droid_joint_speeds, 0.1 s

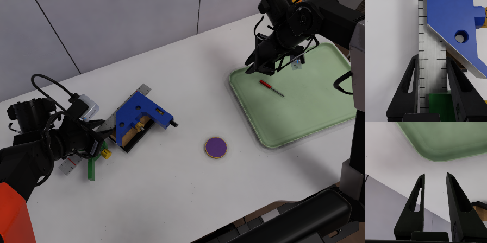R joints 4 121 -104 54 15 125, 423 -256 81, 27 27 -93, -86 49 -10, 23. L joints -11 112 -74 16 -35 42, 408 162 81, 34 -64 -69, -88 -47 0, 30. Camera 91 90 687, 38 -17 -91, -40 -92 0

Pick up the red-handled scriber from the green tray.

[-0.07, 0.20, -0.51, 0.60, -0.27, 0.43, 0.75, 0.00, 0.00, 0.00, 0.00, 0.00, 0.00, 1.00]
